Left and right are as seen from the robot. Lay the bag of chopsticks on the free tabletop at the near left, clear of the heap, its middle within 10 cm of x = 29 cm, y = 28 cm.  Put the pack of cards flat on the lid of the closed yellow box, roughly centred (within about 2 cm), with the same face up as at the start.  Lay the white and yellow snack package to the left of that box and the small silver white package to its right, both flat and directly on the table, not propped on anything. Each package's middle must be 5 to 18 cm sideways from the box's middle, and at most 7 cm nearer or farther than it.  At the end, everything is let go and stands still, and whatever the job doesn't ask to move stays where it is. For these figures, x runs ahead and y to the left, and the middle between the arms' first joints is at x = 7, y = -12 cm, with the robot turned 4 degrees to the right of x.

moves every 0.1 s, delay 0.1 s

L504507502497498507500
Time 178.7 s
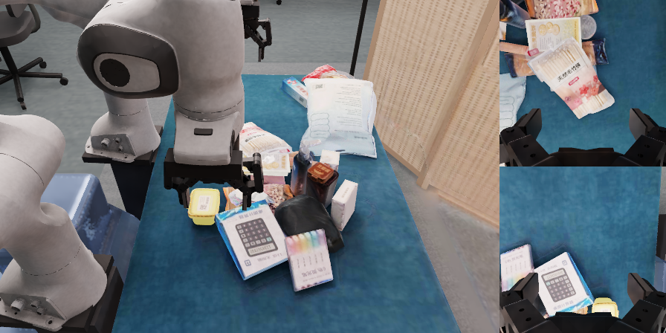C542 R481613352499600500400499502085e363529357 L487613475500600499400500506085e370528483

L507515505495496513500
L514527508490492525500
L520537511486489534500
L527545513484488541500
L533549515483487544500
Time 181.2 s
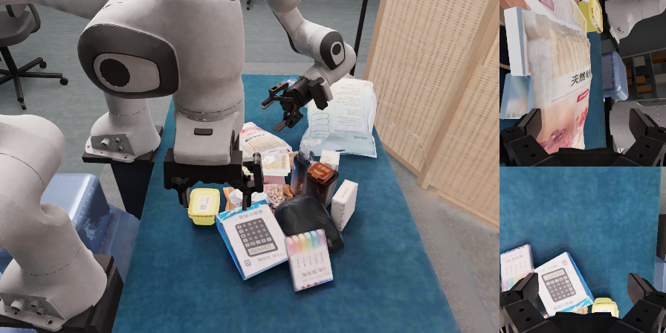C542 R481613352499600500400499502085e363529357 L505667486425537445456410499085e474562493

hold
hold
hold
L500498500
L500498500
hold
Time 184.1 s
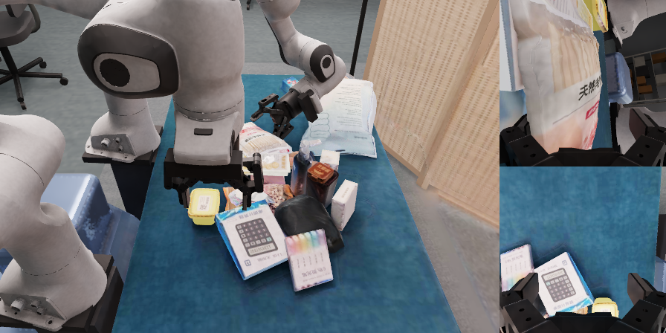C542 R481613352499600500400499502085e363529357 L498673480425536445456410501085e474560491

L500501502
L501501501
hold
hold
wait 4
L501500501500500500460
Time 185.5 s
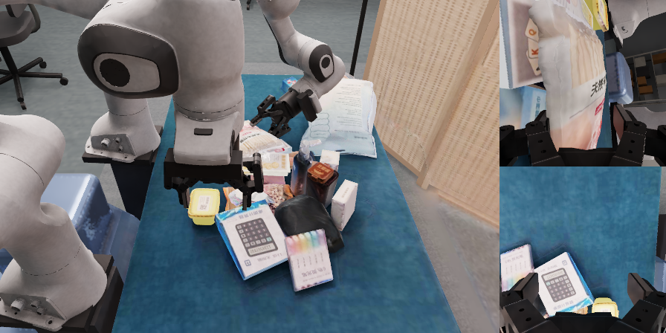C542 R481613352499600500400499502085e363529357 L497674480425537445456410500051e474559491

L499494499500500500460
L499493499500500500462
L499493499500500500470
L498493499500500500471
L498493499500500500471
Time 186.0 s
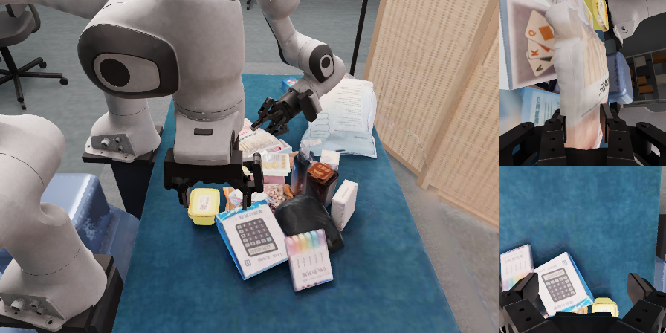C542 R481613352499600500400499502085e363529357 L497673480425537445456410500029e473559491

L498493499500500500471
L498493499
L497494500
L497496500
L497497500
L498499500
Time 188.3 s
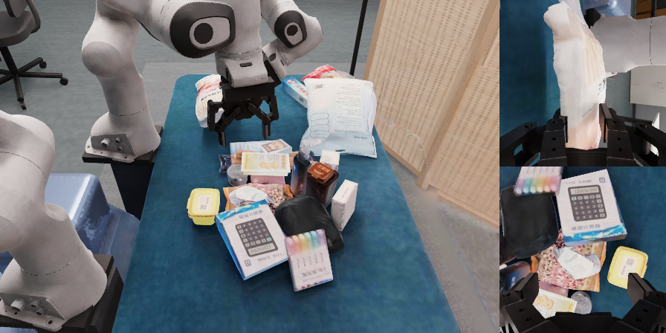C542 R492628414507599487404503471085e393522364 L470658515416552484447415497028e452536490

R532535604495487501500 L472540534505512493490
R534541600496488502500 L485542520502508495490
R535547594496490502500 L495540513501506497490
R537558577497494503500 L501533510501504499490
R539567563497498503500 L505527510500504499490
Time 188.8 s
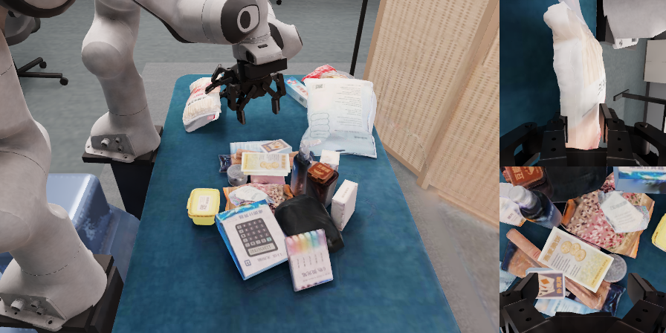C542 R500640450512598484411503454085e425528375 L459669524419558495442419497028e449535491

R538572545497501503500 L506521510500503499490
R535572534497502503500 L508517509500503499490
R526562522498502502500 L508513508
R518550516 L509510508
R512535511 L509509508
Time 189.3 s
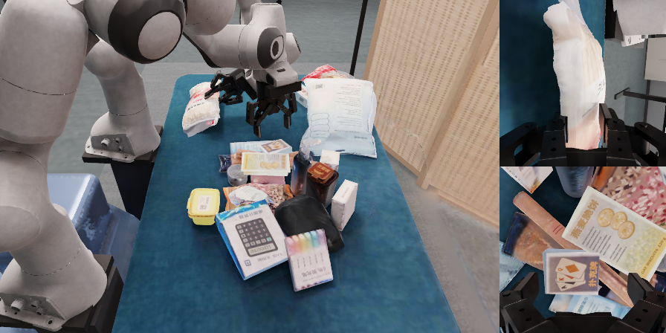C542 R510664464508598482412499453085e448544386 L458674524419558496442419498027e453537491

R508524508 L509508508
R506515506 L509508508
R505511505 L509508508
R505507504 L508507507
R505506504 L505505506
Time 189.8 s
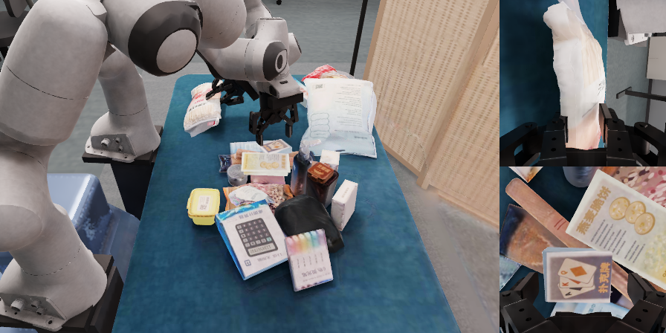C542 R511671465507598482412498453085e452549389 L459675525419559497441419498027e453537491

R505505503 L503503504
R504505503 L502502503
R504506503 L502502502
R504506503 L501502502
R503505503 L501501501
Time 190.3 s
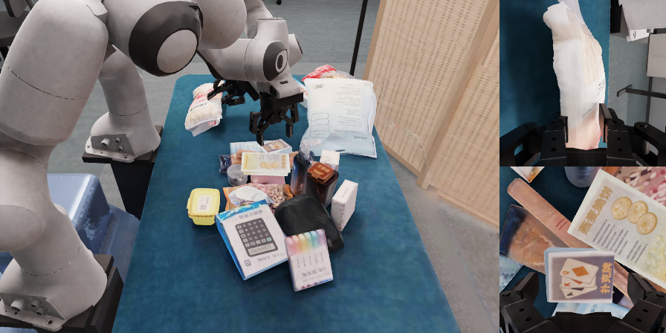C542 R512671466508598482411499454085e452550389 L460676526419559498441419499027e454538492

R502504502
R502502501
hold
hold
hold
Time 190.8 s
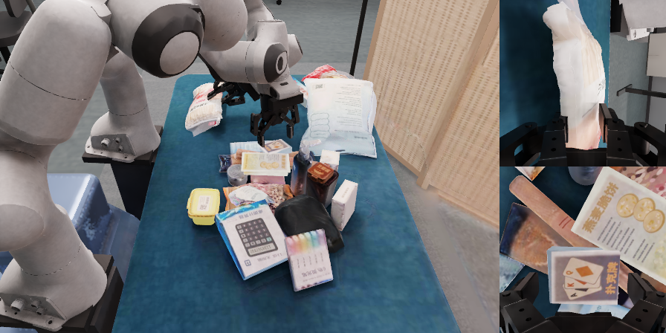C542 R513673466509598482411499454085e452551390 L460676526419559498441419499027e455539492

hold
hold
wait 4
L501501500501500500540
L501501500501500500540
L501501500501500500540
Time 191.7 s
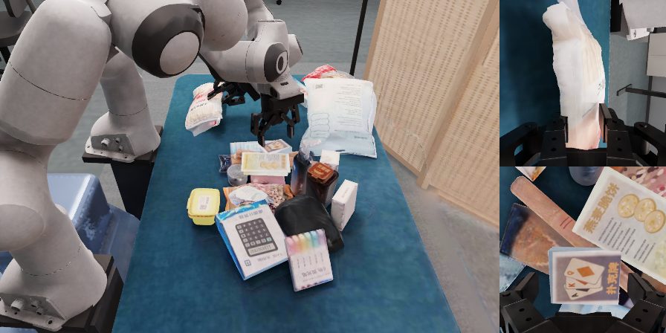C542 R513673466509598482411499454085e452551390 L460676526419559498441419499031e455539492

L498498498500499501540
L495496497500499502540
L496496497500499502534
L496495497499499502525
L496495497499500502517
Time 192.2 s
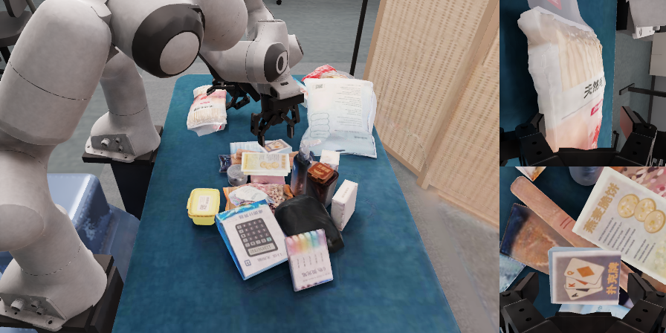C542 R513673466509598482411499454085e452551390 L461677527420560499440420498072e455539492

L496496497499500502509
L497496498
L498497498
L499498499
L500498499
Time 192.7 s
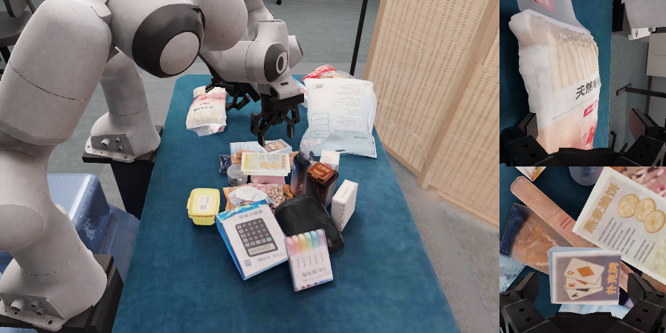C542 R513673466509598482411499454085e452551390 L460676526419558498442419499085e455539492

hold
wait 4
R499503499 L506502500500500492500
R500506498 L512505500500500485500
R500510498 L521499499500500478500
R501512499 L525491499499499473500
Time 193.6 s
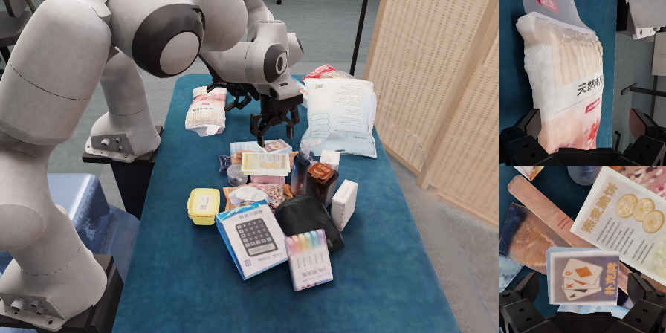C542 R512673466509598481411499454085e452551390 L463676527422563499437422499085e453537492

R503515500 L521481499499499475500
R504516501 L516475499499499478500
R504516502 L509479498499499483500
R504514503 L504486498499500487500
R504511503 L500496499499500491500
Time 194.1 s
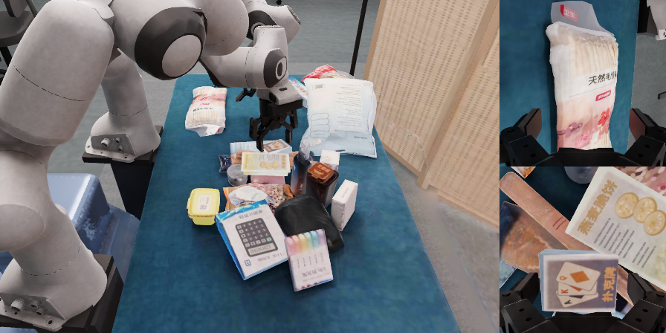C542 R512677465508598481412498453085e453552391 L471668526439579499421439497085e439529491

R504508503 L499503501499501494500
R504506503 L499507502499501496500
R504506503 L499508503499501497500
R504506503 L500508503499501497500
R504506503 L500507503499501497500
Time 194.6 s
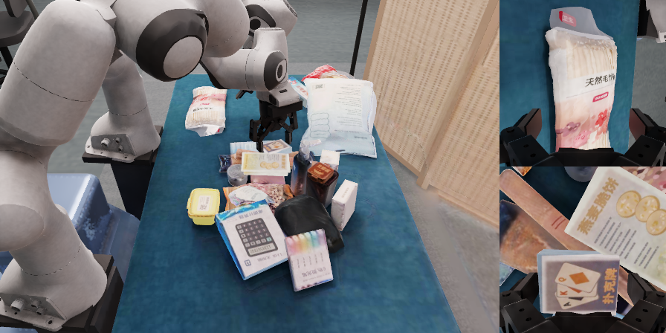C542 R512678465508598481412498453085e454553391 L471667526442581498419442497085e434527491

R503505503 L500506503
R503503503 L500504502
R502501503 L500502501
R503499503
R503499502
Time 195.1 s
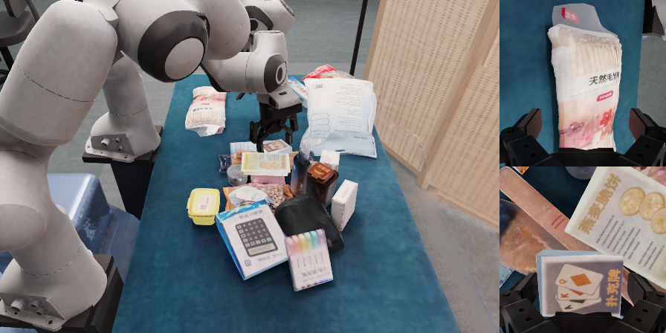C542 R512679465509598482411499454085e454553391 L470668526444583498417444499085e434527491

R502499501
hold
hold
hold
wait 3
R500499499499499500460
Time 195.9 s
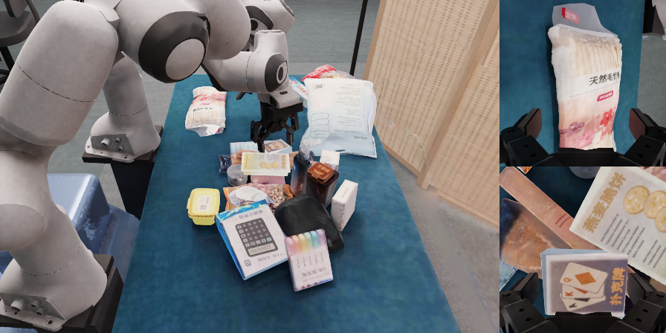C542 R513679466509598482411500454085e454554392 L470668526444583498417444499085e434527491

R500499499499499500460
R499499500499499500460
R499499499499500500460
R499483499500500500460
R499468499500500500460
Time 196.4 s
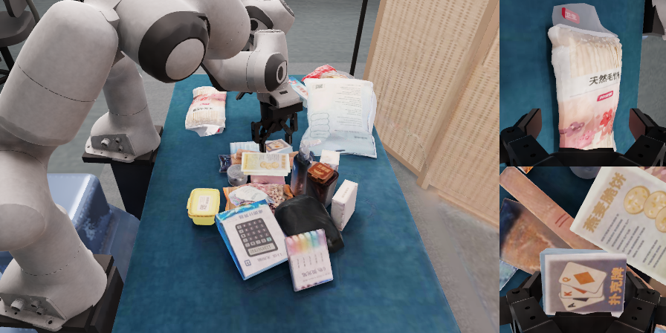C542 R513679466509598482412500453074e453553392 L470668526444583498417444499085e434527491

R492447492500503500490
R483431485500506501490
R470438472500520501490
R460453460501533501490
R453474450501543501490 L502488495497507498500
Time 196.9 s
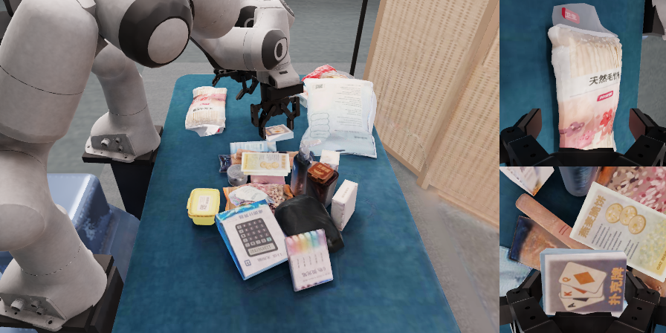C542 R511663464508598480407501464074e448546389 L470668526444583498417444499085e433526491

R449489445500548501490 L504475490494514497500
R449496443500550501490 L508456479490525495500
R450497444500551501490 L509440469487533494500
R451496445501551500490 L512442453485539492500
R453495447501552498490 L513450442484542491500
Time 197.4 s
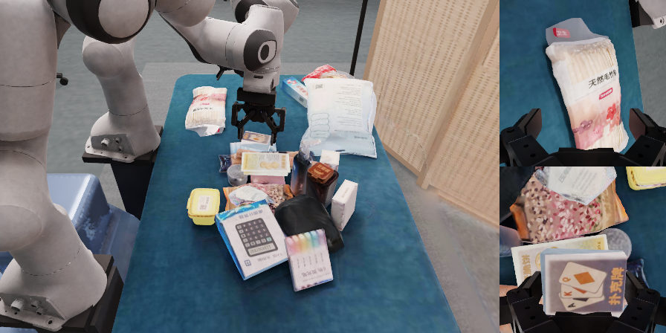C542 R496659448493597478403498523074e438535381 L476659521448586502417449525085e426524489

R454494448501552497490 L514468434483542492500
R453495448501552497490 L515483428482542493500
R453495448501552497490 L516493426482542493500
R454495448501552496490 L520498427482542493500
R455496448501552496490 L522500428481541492500
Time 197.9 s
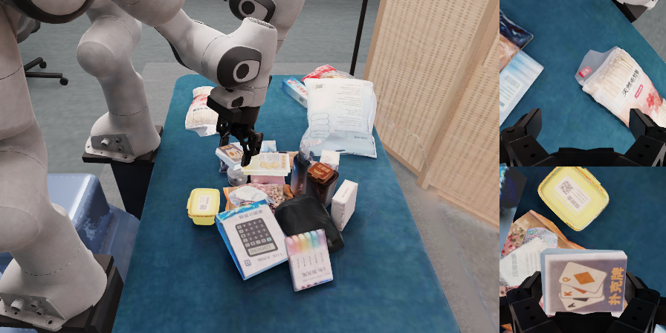C542 R482659432480597485436499577074e425527374 L486649496461592508441468574085e413521484

R455497447501552496490 L524500429481541492500
R459507450501546496490 L524503430481541492500
R462516453500541495490 L525506430481541492500
R473525464500527495490 L525517433486532494500
R482530474500517496490 L524529436490522496500
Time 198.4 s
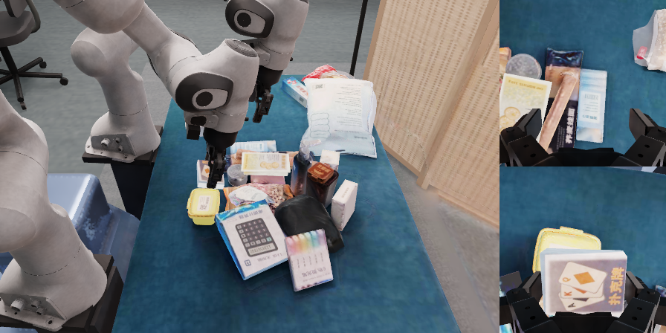C542 R468661417476597497487500599074e411522367 L496650469475597503486493599085e414521481

R491526484500509497490 L521537446494512499500
R496522491501506498490 L518542455497506500500
R499517494501505498490 L515537469499503501500
R500514495501504499490 L513530477
R500510495501504499490 L510518486
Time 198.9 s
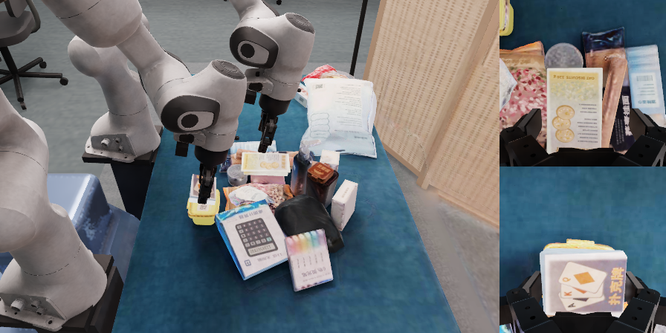C542 R465669413478598498495501600074e412522368 L501662451478597501502499600085e426524475

R500507494501504499490 L508509491
R500505495501504498490 L505503494
R500504495501503498490 L504500495
R500503495501503498490 L502500496
R499503494501503499490 L501501497
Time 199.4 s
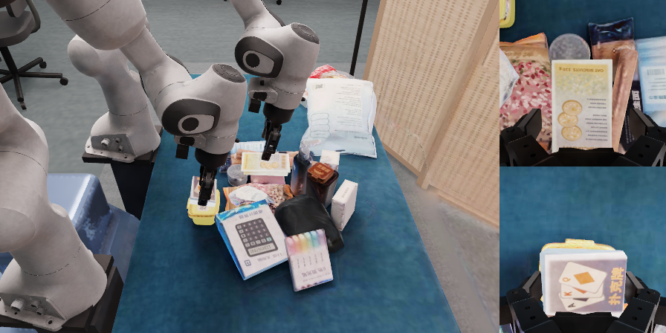C542 R465670413478598499495500600074e413523368 L503665449477597501502500600085e431525473

R499503495501503499490 L500501498
R498502496
R498500498
R499499500
R500498501
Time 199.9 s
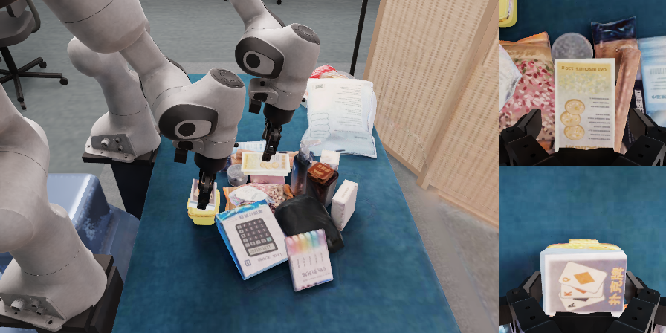C542 R465671412479598500499500600074e413523368 L503665448477597500501500600085e431525473

R500498500
R500498500
R500498500
R500498499
hold
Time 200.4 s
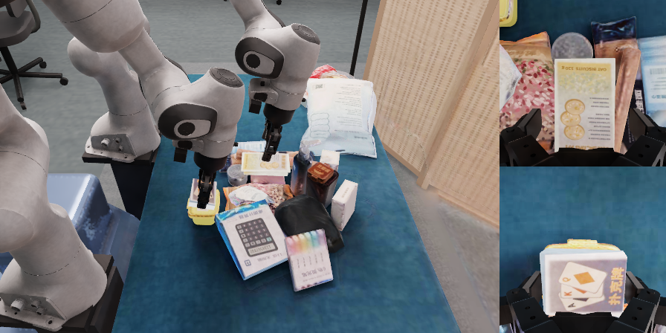C542 R465671412479598500499499600074e413523368 L504665448477597500501500600085e431525473

hold
hold
hold
hold
hold
R500500500499500500514
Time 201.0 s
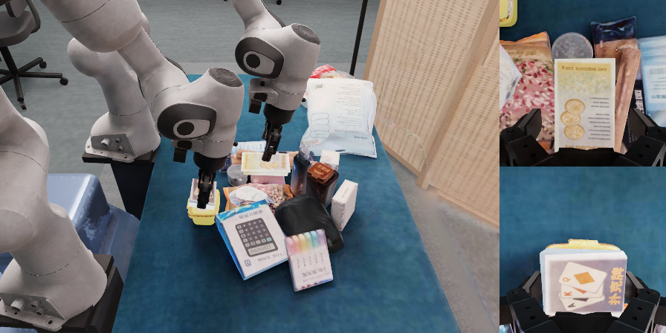C542 R465671412479598500498499600074e412523368 L504665448477597500501500600085e431525473

R500500500499500500511
R500494500499500500511
R500488500499500500506
R501479500
R503471500
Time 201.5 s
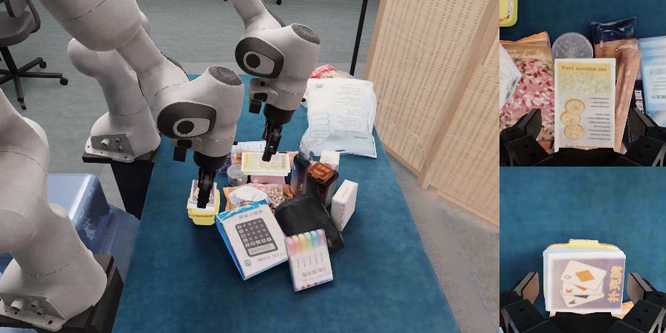C542 R465670412479598500498500600085e410522367 L504665448477597500501500600085e431525473

R510454496
R516440491
R521446462500501498500
R523457435501501496500
R521472411500501495500e451503491
